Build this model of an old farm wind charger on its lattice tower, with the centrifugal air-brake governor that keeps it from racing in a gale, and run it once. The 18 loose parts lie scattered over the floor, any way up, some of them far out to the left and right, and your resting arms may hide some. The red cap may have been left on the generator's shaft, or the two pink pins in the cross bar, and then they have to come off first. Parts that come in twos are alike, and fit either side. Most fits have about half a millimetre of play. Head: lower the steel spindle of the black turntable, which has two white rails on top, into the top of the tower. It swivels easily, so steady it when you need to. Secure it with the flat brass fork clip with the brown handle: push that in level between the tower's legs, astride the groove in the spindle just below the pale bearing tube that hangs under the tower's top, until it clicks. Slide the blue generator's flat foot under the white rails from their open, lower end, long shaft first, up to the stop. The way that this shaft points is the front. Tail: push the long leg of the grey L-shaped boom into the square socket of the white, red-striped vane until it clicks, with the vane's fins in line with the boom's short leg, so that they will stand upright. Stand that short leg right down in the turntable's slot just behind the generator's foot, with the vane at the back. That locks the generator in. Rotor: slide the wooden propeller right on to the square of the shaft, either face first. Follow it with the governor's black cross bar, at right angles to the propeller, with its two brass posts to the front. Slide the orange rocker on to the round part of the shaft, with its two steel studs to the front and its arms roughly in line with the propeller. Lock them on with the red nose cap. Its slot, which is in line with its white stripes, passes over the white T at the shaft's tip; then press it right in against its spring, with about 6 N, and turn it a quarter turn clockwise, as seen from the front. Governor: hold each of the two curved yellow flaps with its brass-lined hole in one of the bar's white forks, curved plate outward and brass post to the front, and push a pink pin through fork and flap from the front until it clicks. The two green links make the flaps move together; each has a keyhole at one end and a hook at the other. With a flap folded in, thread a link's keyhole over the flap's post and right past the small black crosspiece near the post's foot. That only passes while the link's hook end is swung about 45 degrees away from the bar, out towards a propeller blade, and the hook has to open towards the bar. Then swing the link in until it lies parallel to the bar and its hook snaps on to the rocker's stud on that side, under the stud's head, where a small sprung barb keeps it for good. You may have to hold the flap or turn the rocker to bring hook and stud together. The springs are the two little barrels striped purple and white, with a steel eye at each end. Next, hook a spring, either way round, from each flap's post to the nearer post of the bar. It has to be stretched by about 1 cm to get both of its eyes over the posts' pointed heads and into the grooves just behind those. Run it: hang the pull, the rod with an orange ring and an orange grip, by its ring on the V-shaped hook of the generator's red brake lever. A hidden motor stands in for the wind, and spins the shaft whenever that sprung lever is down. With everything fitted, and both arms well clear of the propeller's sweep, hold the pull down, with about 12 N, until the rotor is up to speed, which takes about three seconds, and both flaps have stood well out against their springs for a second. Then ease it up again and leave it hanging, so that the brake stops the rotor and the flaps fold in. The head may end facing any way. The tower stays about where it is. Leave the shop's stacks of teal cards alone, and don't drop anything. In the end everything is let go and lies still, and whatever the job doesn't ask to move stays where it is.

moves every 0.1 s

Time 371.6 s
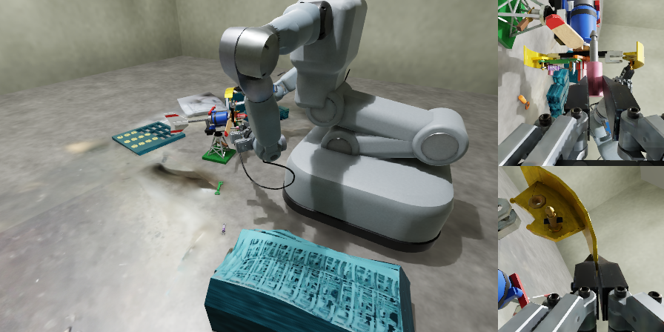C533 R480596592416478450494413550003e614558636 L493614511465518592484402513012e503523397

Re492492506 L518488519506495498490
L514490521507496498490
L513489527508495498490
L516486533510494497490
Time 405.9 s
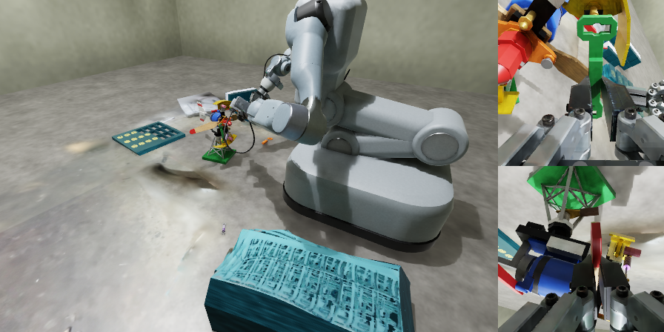C533 R498627580440576477553517417005e609534647 L490614557470533590549425544009e536566405

L497501507
L496501507500501501491
L498501504
hold
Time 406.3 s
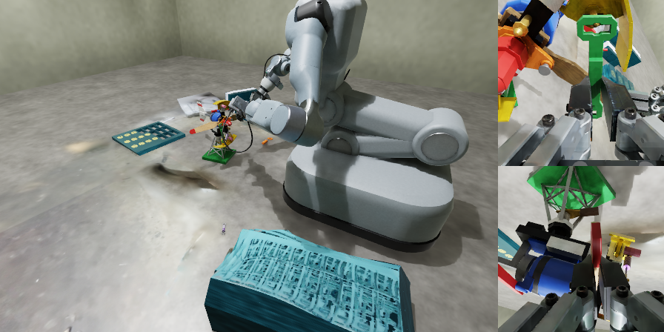C533 R498627580440576477553517417005e609534647 L488615559471532590550425543009e536568407

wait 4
L500500499
L500500498499500499491
L500500498
hold
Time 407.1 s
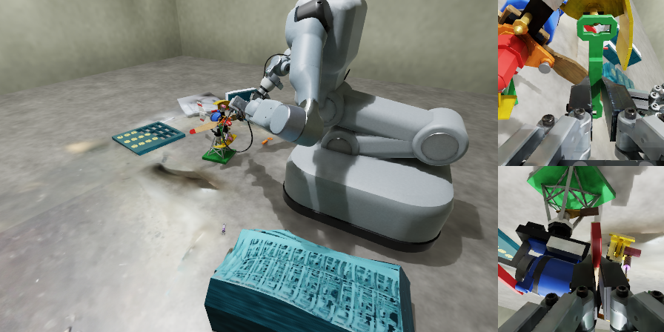C533 R498627580440576477553517417005e609534647 L489615559471533590550425544009e535568407

L499500500
L498501501
L497501502
L498501503
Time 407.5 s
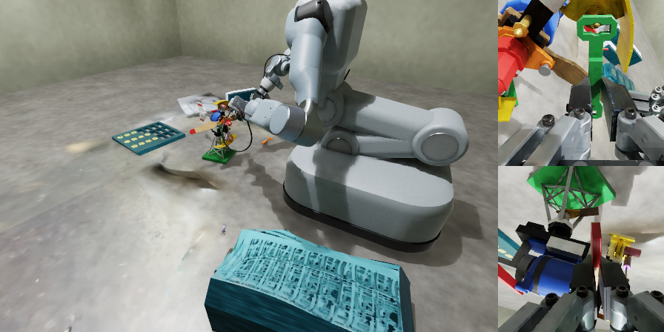C533 R498627580440576477553517417005e609534647 L488615559471533590550425544009e535568407

L499501502
L499501502
L498501502
L498501503
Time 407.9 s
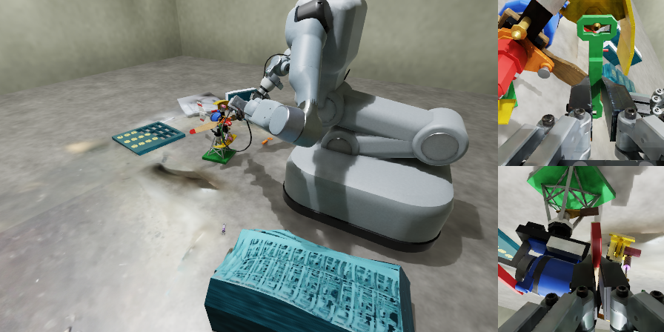C533 R498627580440576477553517417005e609534647 L487615560471533590550425544009e535569408

L499501502
L499501502
L499501502
L499501503
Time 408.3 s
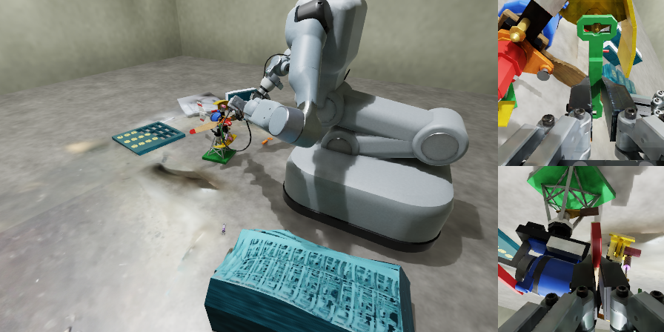C533 R498627580440576477553517417005e609534647 L487615561471533590550425544009e535570408

L498501503
L497501504
L497501504
L497501505
